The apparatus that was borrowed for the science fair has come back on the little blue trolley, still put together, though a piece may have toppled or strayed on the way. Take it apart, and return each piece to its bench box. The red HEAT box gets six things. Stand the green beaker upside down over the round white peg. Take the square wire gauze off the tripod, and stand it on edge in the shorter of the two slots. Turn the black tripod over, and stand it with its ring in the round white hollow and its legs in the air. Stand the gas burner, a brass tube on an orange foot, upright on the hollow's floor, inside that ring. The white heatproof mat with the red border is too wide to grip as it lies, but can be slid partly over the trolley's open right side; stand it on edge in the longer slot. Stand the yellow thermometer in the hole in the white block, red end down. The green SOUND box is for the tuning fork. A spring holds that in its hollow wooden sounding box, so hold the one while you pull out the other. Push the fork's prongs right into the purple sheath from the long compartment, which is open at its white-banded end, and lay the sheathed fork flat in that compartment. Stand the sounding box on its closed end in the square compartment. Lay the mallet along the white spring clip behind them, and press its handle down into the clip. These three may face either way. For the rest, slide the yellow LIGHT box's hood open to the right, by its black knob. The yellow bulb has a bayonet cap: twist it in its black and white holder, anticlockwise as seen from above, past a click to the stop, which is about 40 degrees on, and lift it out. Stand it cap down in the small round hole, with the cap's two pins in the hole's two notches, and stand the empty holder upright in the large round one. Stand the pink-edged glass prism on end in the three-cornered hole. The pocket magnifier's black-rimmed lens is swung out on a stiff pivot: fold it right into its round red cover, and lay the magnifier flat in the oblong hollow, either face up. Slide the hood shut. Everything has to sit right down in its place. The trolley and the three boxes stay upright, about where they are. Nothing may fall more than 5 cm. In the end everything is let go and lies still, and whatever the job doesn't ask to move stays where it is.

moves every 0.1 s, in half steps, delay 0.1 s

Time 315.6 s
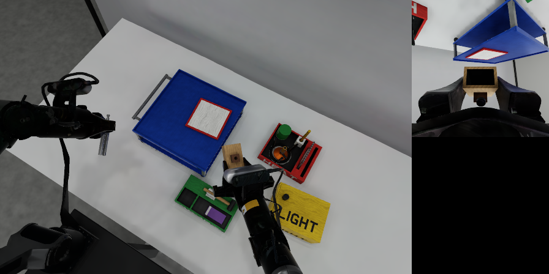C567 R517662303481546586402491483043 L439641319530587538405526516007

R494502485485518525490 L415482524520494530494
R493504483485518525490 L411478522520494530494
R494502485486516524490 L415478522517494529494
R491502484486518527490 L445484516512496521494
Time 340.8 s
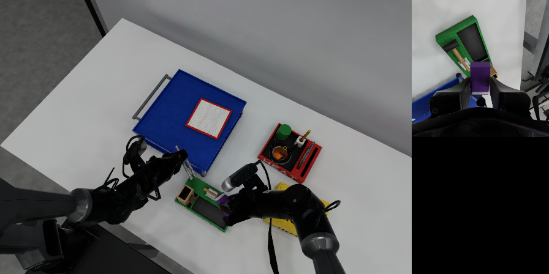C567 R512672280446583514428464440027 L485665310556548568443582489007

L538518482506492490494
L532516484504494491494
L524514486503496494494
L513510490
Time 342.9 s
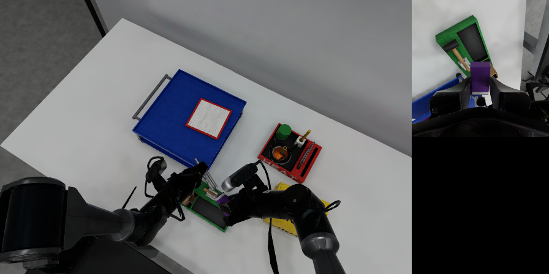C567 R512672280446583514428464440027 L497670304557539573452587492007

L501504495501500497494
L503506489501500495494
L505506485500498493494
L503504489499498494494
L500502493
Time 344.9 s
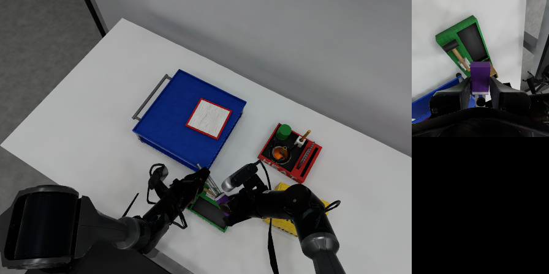C567 R512672280446583514428464440027 L499671301558536573455589491007

L504502495
L504502495
L503502494
L503502494
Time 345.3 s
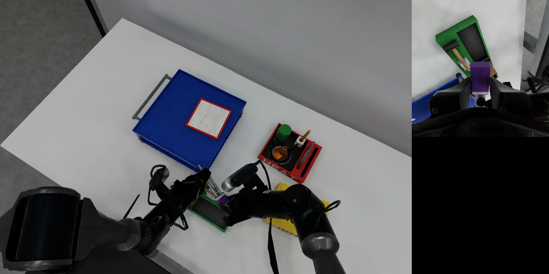C567 R512672280446583514428464440027 L500671300558536573456589491007

L502502496
L504502495
L505504493
L506506487
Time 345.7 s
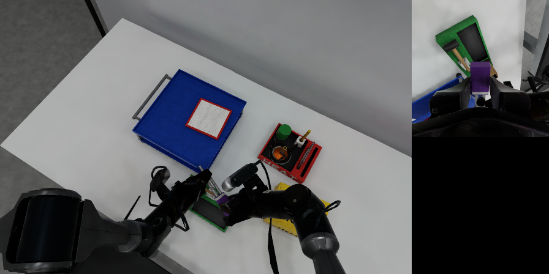C567 R512672280446583514428464441027 L500671300558536573456589491007

L507504489
L507504489
L509504488
L507504489
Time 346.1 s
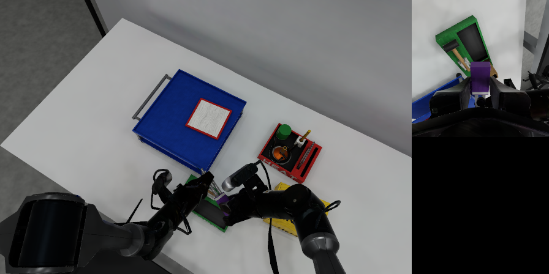C567 R512672280446583514428464441027 L501672298558536573456589491007

L507504489
L506506487
L507504489
L507504489
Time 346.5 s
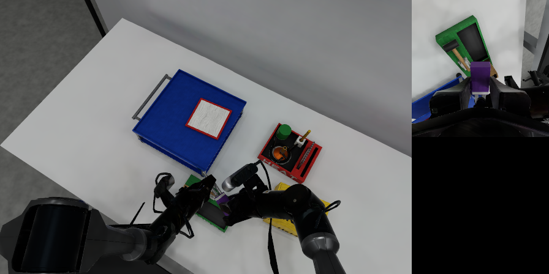C567 R512672280446583514428464441027 L503672296558536573455589491007

L507504489
L507504489
L507504489
L508504486
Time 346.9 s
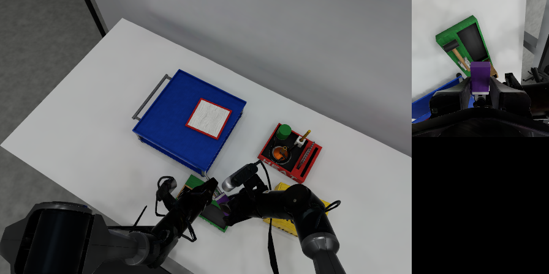C567 R512672280446583515428464441027 L504673294558536573455589491007

L507504489
L507504489
L507504489
L506504490
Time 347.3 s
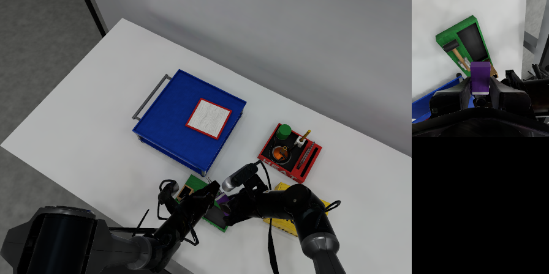C567 R512672280446583515428464441027 L506673292558536573455589491007

L507504489
L506504487
L507504489
L508504486
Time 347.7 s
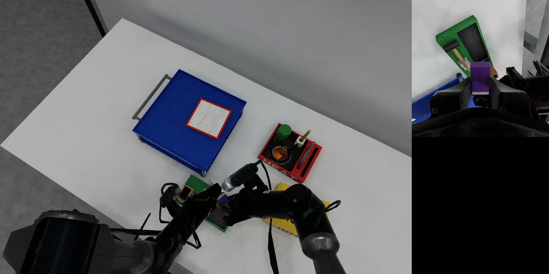C567 R513672280446583515428464441027 L506674291557536574456589491007

L513506483
L512506481
L500500500500500500494
L500500500
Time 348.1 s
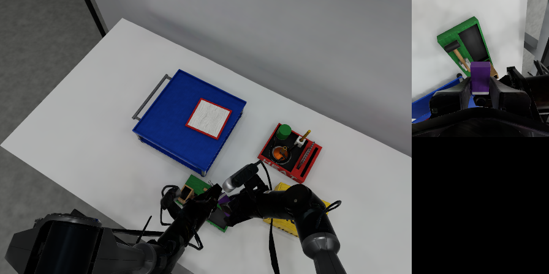C567 R513672280447583514428464440027 L507674290556535575456589491007

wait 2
L504502495
L508506491499504503494
L511506487499506503494
L513506483499508503494
L517508478498508504494
L520510475499510505494
L520510475499510505494
L514508480498508504494
L500500500500500500494
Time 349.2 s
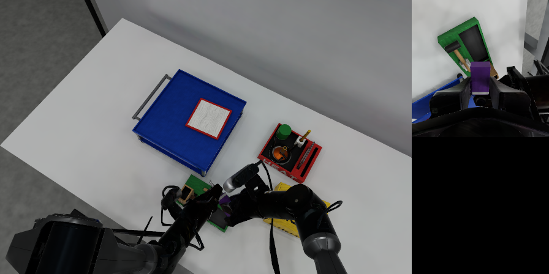C567 R513672279447583514428464440027 L507674290555535576456589491007

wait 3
L503502494
L506504490498504501493
L508504486498506501493
L511506482497508502493
L513506479497510502493
L518504476498512504493
L518504476498512504493
L514504480497510502493
L510504485498508501493
L510504485498508501493
L511504482498508501493
L511504482498508501493
L512504484498508501493
L512504484497508502493
L511504482498508501493
L511504482498508501493
L512504484498508501493
L512504484498508501516
L512504484498508501516
L511504482498508501511
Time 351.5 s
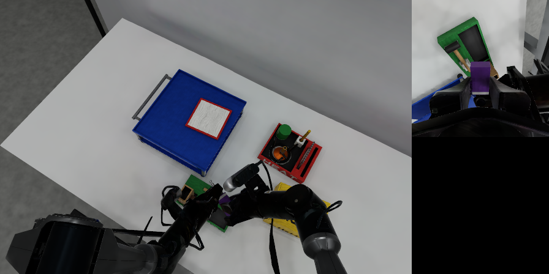C567 R513672280446583515427463442027 L507674290556535575456589491016

R505502497503494498490 L505504493
R508502498502494496490 L502506496
R507502496502494496490 L502504496
R505502497 L474498492496498505500
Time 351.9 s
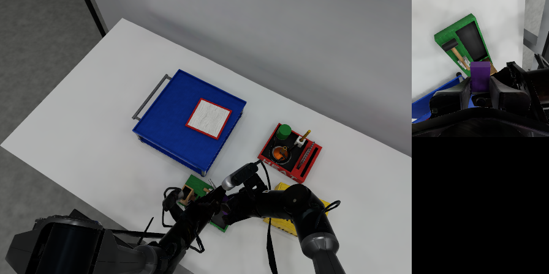C567 R512672280446583515427463442027 L508674289558535574456589492022

R505502497 L449490488494494510500
L437496518488498519500
L434504557483500526500
L451508559487500521500
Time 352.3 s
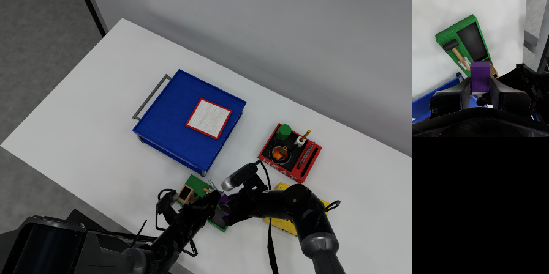C567 R512672280446583515428464441027 L504673287557543570450586488022

R499516494503492489490 L461514560486506524478
R493532488503486477490 L465518567485510525478
R489544485507478468490 L465522576482516529492
R486552485510476462490 L472516572484520528500
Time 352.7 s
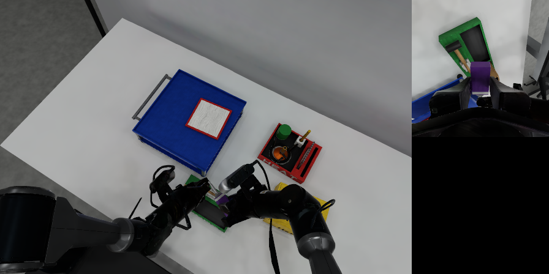C567 R512674279451586514429470436027 L499676296554557562438577483000

R489556485512476461490 L480510565488526528500
R490558487513476462490 L488504563492528526500
R492564491514474464490 L493492571498532524500
R492572491514474464490 L497484583504532523500
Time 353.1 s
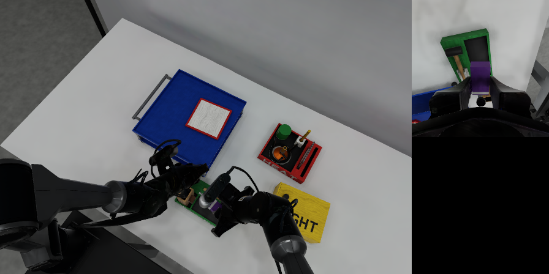C567 R508681276467593514438489422027 L496679306552571548424564487000

R496578493509480472490 L499478591512530521500
R499580494507486480490 L500476595517528520500
R502560496503494489490 L496486572514518515500
R505538497501498495490 L483512515494514517500
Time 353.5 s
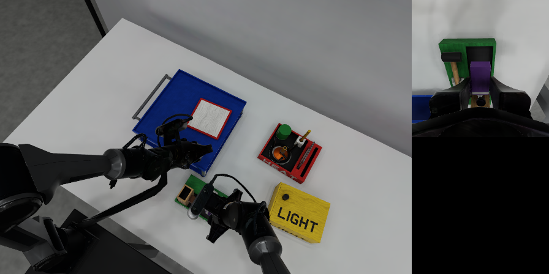C567 R506691275479596516447502415027 L497676320552574542417555505000

R505522497 L475534468478510518500
R505516497 L474536460475506517500
R505516497 L480518509488512516500
R504516495 L487502556501518518500
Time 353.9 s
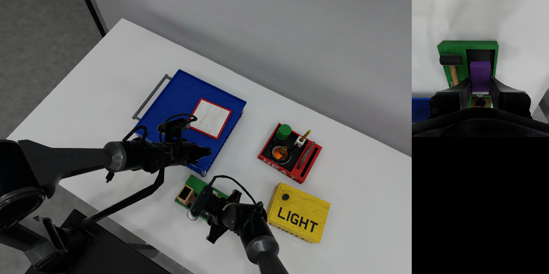C567 R506693276479596517448504415027 L495680316547582531412547509000

R504516495 L490494559505514513500
R504512495 L491492568508514514500
R503508498 L489494576510518517500
L489496564508514514500
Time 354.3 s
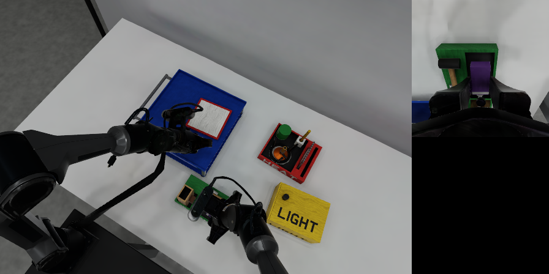C567 R507695275480597516448503415027 L494679325543586528410539520000

L483496570510516517500
L481498578509518520500
L479498587509520527500
L474500587510520529500
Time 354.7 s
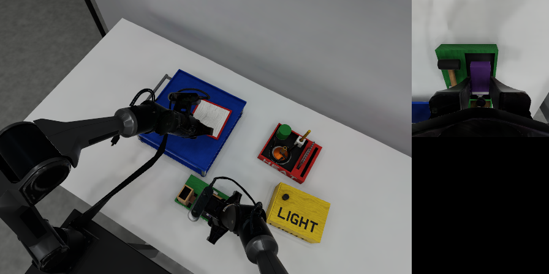C567 R507695275480597516448503415027 L493679336537589528410527533000

L476500562507512519500
L477502555506510518500
L481502551504508514500
L481500551504508514500
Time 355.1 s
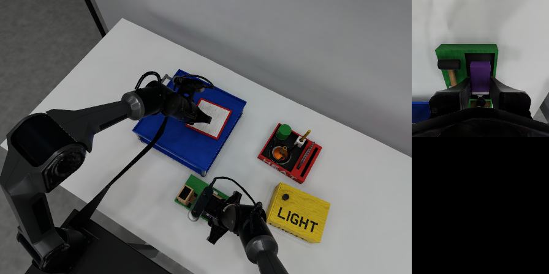C567 R507695275480597516448503415027 L490680346528592528411514543000

L481498546503506512500
L484498532502502508500
L484498528501502506500
L486498524503500505500
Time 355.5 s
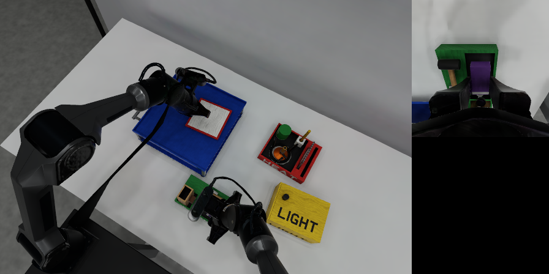C567 R507695275480597516448503415027 L489680352522593528413506548000

L487498526502500503500
L487498526502500503500
L486498527502500503500
L486498527502500503500
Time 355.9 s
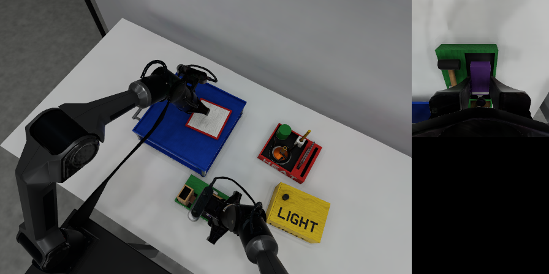C567 R507695275480597516448503415027 L488680355519594529414502551000

L487498521
L490498515
L491498512
L492496509
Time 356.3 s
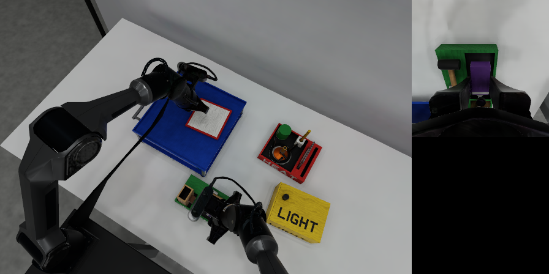C567 R507695275480597516448503415027 L487680357518594529415500552000

L492496509
L492496509
L495496507
L499496505
L501496502
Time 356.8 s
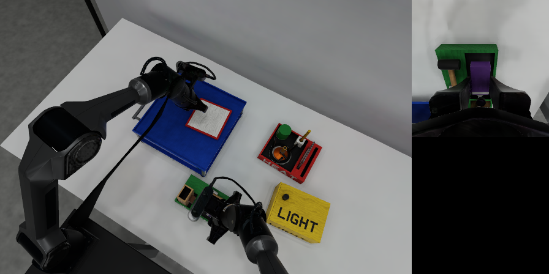C567 R507695275480597516448503415027 L486680358517594530414500551000

hold
L504498500
hold
hold
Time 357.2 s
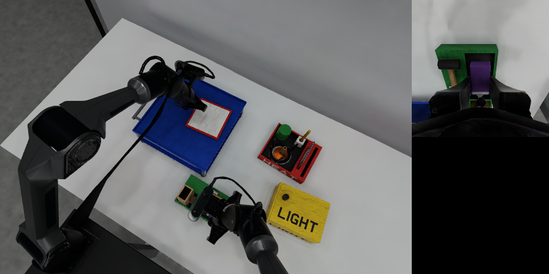C567 R507695275480597516448503415027 L486680358518594529414500551000

hold
R504504500
R508506502500504500490
R511508503
R508512502
R504516500
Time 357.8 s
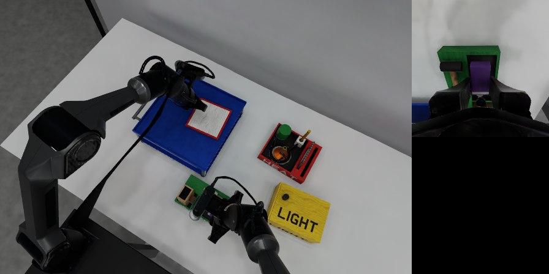C567 R508696276480597517447504415027 L486680358518594529414500551000

R501518497
R501520497
R499518498
R498518497
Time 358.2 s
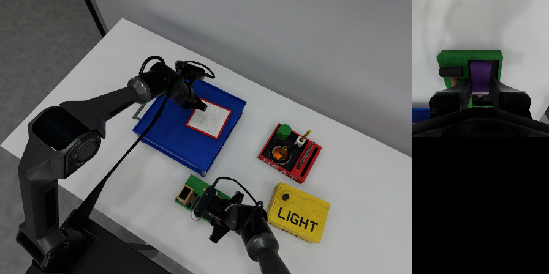C567 R509698276481597516447504415027 L486680358518594530414500551000

R495512496500498500490
R492508493
R492504493
R493502495
